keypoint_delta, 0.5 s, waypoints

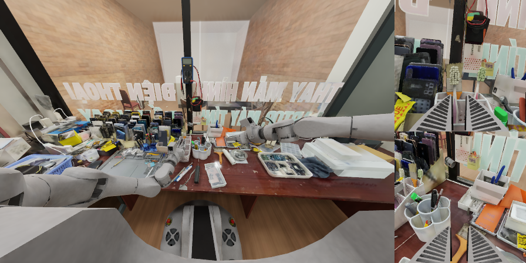R 211 411 616, -42 58 70, 86 0 52, 25. L -110 488 702, 20 -1 98, 98 -10 -20, 20. Base. Camera 618, 0 50 86, 100 0 0

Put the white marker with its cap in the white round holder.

R500500500496500498504500502 L489477449507536495516533496 B500500500
